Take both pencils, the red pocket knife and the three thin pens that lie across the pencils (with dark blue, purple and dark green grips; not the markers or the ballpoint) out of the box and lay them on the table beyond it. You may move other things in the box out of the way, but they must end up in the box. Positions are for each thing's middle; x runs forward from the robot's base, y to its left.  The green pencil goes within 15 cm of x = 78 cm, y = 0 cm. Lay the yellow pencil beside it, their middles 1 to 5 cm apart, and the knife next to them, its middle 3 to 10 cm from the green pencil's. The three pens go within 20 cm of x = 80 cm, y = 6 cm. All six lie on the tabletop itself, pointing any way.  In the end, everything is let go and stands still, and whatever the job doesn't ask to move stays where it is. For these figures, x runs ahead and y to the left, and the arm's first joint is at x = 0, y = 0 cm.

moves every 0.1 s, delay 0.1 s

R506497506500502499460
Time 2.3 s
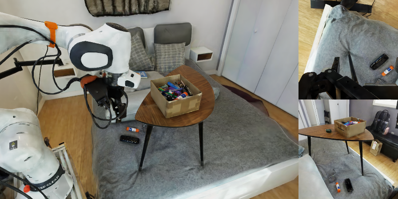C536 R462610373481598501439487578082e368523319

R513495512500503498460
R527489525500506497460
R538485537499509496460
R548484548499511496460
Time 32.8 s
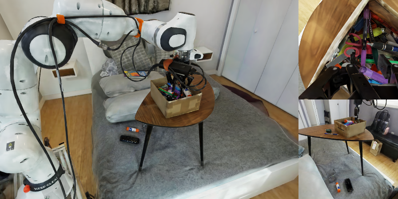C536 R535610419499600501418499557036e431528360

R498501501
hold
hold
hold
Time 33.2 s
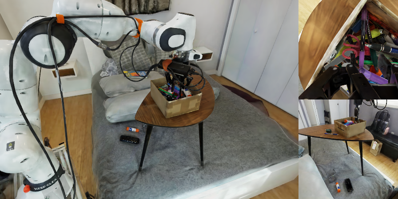C536 R534611419499600500418499557036e430528360

hold
hold
R502501501
R502501501
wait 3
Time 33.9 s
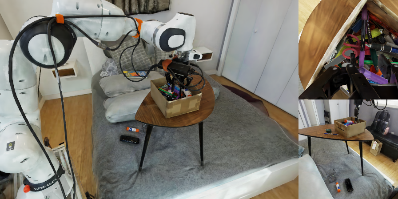C536 R535611419500600501418499557036e430528360

hold
R500509500500500500482
R500516500500500500482
R500516499500500500485
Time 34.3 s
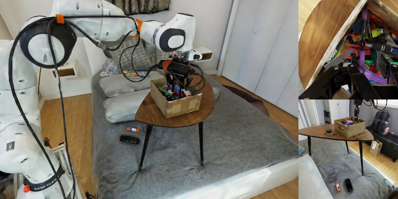C536 R535612419500600501418499557024e430528360

R500517500500500500494
R501516500
R502515501
R502512501
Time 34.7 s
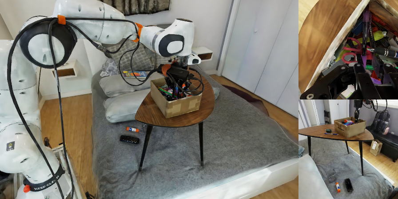C536 R534617419500600501418500557017e430528360

R502511501
R503512502
R503512502
R503513502
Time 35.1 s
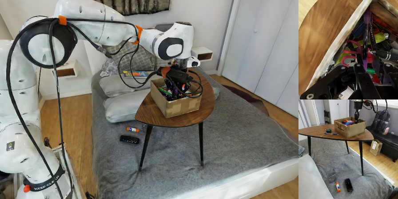C536 R534619419500600501418500557017e430528360

R503511502
R503508503
R503506503
R503504503
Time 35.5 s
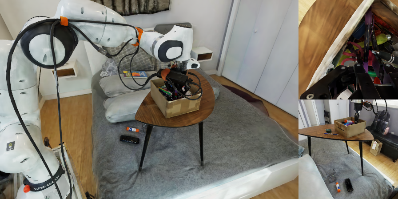C536 R534621419500600501418500557017e430528360

R503504503
R503504503
R503504503
R503502502
R502501502
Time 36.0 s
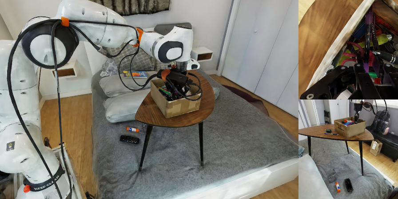C536 R534622419500600501418500557017e431528361

R502500502
R502500502
hold
hold
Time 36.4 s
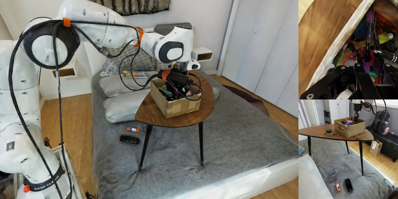C536 R535622419500600501418500557017e431529361

hold
R498498500
R498498499
R498498499
R498499499
R498499499500500501482
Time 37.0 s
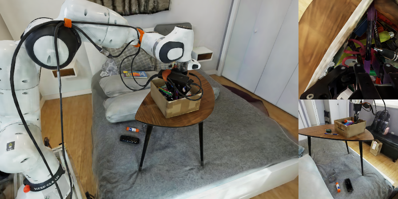C536 R535622420500600501418500557017e432529361

R498499499500500501482
R499499499500500500485
R500499499500500500492
R500499499500500500492
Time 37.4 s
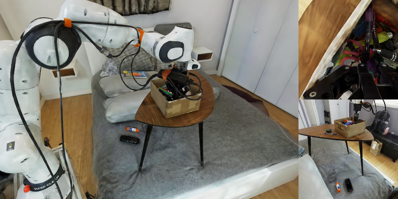C536 R535622420500600501418499557008e432529361

R500499499500500500492
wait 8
R500497498497500502492
R500494498495501504492
R503492498493501505492
R504493498490502506492
R506496497490505506492
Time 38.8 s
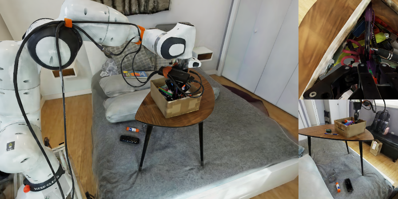C536 R534619419495600497418498557008e434531362

R508498497490508505492
R510496497491511504492
R512494497492512504492
R510480506497509500492
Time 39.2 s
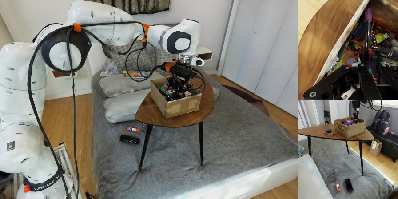C536 R535616417489599491423497564008e437534365

R509469516502506495492
R501463534504503493492
R491462547505502493492
R483469552504502495492
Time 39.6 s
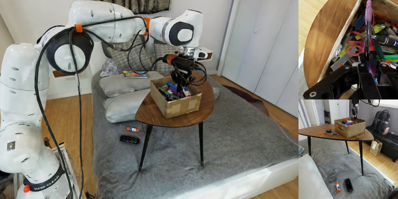C536 R538606423494600493426500567008e438535366

R480477552503502496492
R480484549503502497492
R486491536502502498492
R487494535
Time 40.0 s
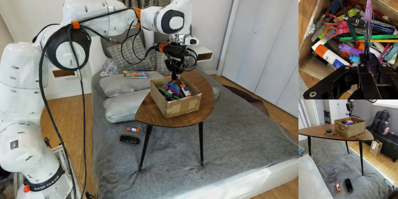C536 R532599438498600497426501567008e435535369

R486495538501501499492
R485496544500501498492
R489499539
R489502541
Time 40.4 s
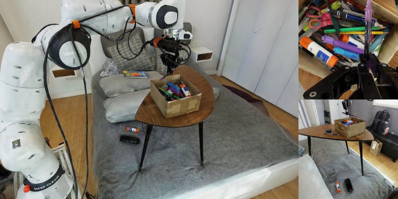C536 R526595448499600498426501567008e434536372

R490505542499501498492
R489506546499500497492
R492506538499500497492
R492509539498500497492
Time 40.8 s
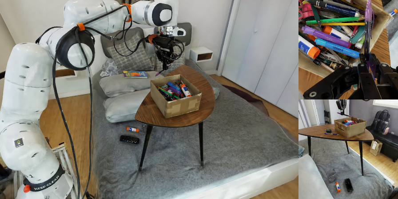C536 R521595459500600498425501567008e435539377

R491511540498499497492
R490514544498499497492
R490521546498497497492
R491527546498496497492
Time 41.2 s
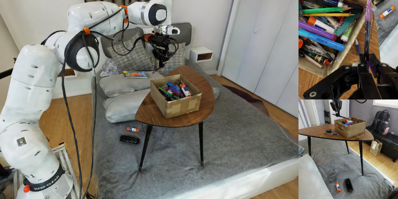C536 R517597470502600497424503565008e435544383

R495528539498496497492
R499535533497495498492
R502541528497493498492
R504538522497494498492
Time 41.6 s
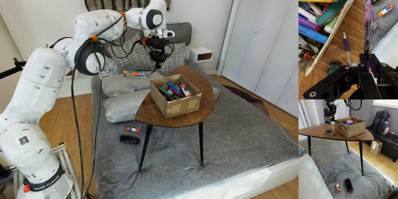C536 R514606479503600495421506561008e436551389

R508542516497491498492
R511545512497489498492
R513545510498489498492
R513544508498490498492
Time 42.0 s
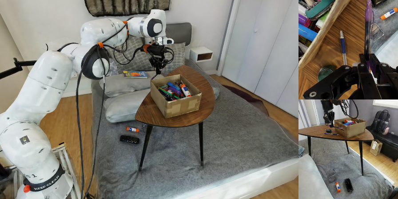C536 R515617481503600491417508555008e438557393

R513540506498491498492
R511535504499492498492
R510529503499493498492
R509525502500493499492
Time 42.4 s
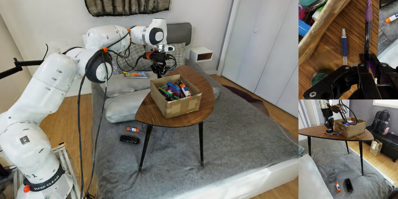C536 R518627481504599489413509549008e440560395

R508518502500495499492
R506517503500496498492
R505516503500497498492
R504517504501497498492
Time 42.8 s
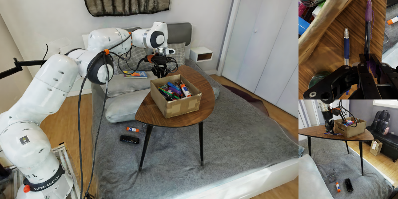C536 R519630481504599488412509547008e440562395

R503519504501497498492
R503519503501497498492
R502518502500497499492
R502514502
